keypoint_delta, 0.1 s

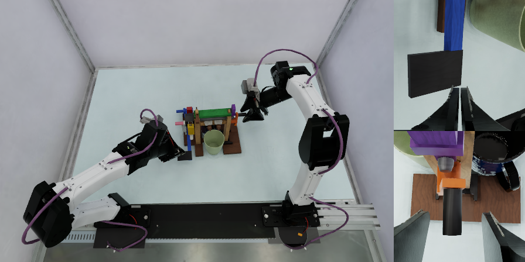R 153 786 522, -85 53 -8, -9 1 100, 40. L -83 841 402, 45 71 55, 78 -61 15, 0. Camera 961, -2 87 50, 100 3 0

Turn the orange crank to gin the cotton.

R500496497494495544501494464 L500500500
